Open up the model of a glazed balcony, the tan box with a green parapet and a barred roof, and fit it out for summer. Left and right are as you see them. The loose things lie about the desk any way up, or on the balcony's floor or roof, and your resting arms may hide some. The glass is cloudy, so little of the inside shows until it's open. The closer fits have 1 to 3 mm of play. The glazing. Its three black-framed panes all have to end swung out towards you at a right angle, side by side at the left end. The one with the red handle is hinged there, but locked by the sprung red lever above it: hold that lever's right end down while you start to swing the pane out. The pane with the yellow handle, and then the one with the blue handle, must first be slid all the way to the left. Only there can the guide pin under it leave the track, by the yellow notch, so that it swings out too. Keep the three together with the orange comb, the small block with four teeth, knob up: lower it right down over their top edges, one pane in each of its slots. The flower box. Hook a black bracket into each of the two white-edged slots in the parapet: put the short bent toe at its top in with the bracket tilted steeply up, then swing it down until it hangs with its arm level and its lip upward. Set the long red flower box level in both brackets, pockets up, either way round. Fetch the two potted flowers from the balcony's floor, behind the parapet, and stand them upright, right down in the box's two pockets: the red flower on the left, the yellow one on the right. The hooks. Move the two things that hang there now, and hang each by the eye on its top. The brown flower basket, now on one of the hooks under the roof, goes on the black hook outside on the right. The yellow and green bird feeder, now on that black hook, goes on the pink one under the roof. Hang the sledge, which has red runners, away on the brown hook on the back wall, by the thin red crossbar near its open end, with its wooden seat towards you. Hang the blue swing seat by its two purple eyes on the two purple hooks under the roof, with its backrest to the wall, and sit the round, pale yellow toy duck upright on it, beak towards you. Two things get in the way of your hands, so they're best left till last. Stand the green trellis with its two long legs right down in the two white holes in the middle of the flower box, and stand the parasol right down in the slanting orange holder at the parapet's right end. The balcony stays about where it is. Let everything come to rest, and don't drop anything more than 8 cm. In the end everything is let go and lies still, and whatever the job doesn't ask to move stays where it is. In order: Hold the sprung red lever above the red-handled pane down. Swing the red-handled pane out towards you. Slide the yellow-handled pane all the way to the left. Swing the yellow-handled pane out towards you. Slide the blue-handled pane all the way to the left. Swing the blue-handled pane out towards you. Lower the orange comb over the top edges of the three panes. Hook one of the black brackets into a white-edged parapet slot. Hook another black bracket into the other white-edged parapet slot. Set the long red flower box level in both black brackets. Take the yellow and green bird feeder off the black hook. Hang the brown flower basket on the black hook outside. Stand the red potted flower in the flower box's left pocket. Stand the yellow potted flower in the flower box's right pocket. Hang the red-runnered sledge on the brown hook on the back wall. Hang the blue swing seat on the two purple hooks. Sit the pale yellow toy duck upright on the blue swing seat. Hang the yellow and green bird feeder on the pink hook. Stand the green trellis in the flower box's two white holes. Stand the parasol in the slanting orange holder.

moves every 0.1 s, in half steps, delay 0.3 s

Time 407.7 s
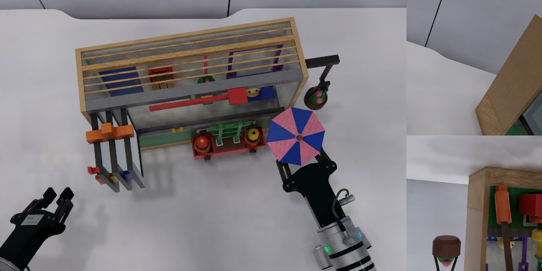C572 R539684307460502592409509460028e591634221 L445683284529550582591458494028e391600231

R567500477467504486500
R546502483477502491500
R536502486483502494500
R532500487483502492500
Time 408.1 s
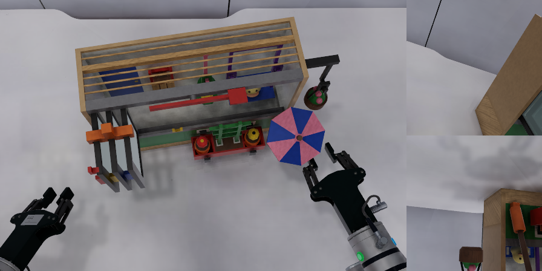C572 R550683302464526590408508461028e610621216 L445683284529550582591458494028e391600231

R529500489485502494500
R523500491486502496500
R519500492491500495500
R515498494492500497500
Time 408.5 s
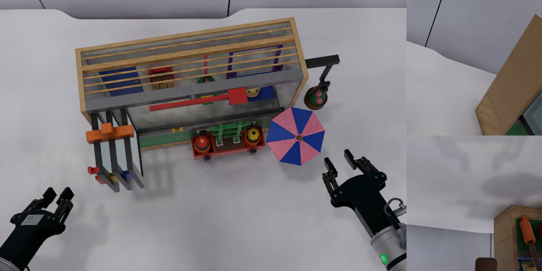C572 R557684300467539586408507461028e617613213 L445683284529550582591458494028e391600231

R515500494492500497500
R515498494490502497500
R517498494490502497500
R510498497
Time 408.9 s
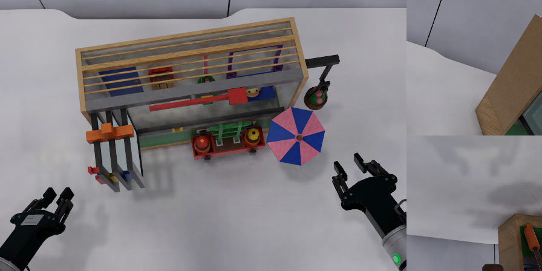C572 R561684298468545583408507461028e620608213 L445683284529550582591458494028e391600231

R504500498
hold
hold
hold
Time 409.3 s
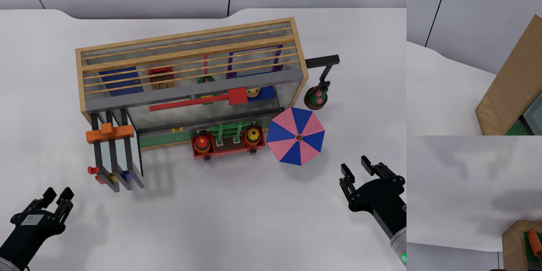C572 R563684297470550581408506462028e622605213 L445683284529550582591458494028e391600231

hold
hold
hold
hold
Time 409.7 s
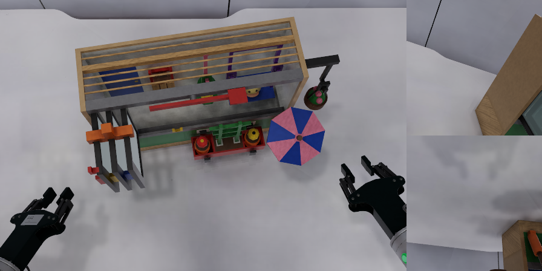C572 R563684297470550581408506462028e622605213 L445683284529550582591458494028e391600231

hold
hold
hold
hold
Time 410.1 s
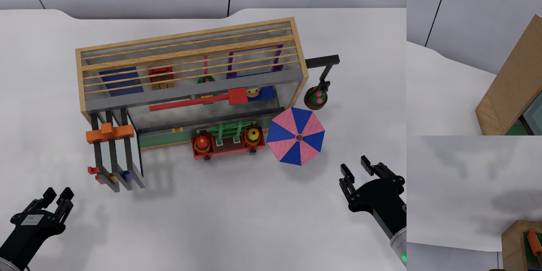C572 R563684297470550581408506462028e622605213 L445683284529550582591458494028e391600231

hold
hold
hold
hold
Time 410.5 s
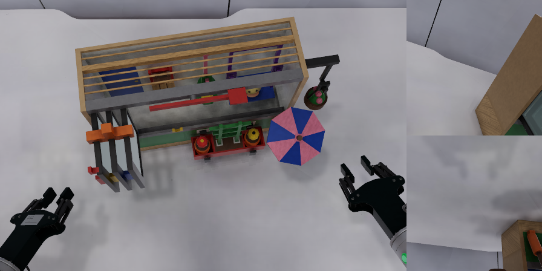C572 R563684297470550581408506462028e622605213 L445683284529550582591458494028e391600231

done
